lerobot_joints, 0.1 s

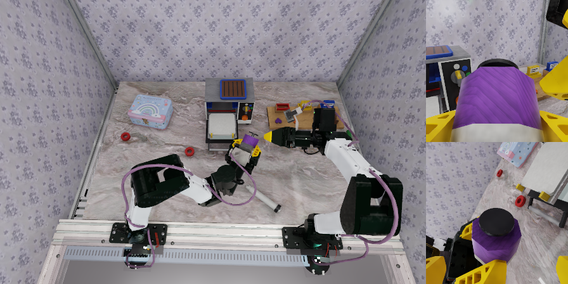R joints -1 79 50 -24 -71 5, 293 -154 199, 21 94 -27, 49 -34 -80, 83. L joints -68 112 44 74 -41 4, 278 -83 169, 89 -44 7, -44 -90 0, 52. Camera -167 13 906, 53 4 -85, 3 -100 -2
{"right_j1.pos": -0.7, "right_j2.pos": 79.2, "right_j3.pos": 49.6, "right_j4.pos": -23.6, "right_j5.pos": -70.9, "right_j6.pos": 4.9, "right_grip.pos": 89, "left_j1.pos": -67.6, "left_j2.pos": 111.7, "left_j3.pos": 43.9, "left_j4.pos": 73.9, "left_j5.pos": -41.2, "left_j6.pos": 3.8, "left_grip.pos": 56}

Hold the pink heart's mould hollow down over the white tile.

{"right_j1.pos": 4.0, "right_j2.pos": 83.9, "right_j3.pos": 51.6, "right_j4.pos": -23.0, "right_j5.pos": -70.9, "right_j6.pos": 5.3, "right_grip.pos": 90, "left_j1.pos": -67.6, "left_j2.pos": 111.7, "left_j3.pos": 43.9, "left_j4.pos": 73.9, "left_j5.pos": -41.1, "left_j6.pos": 3.8, "left_grip.pos": 43}
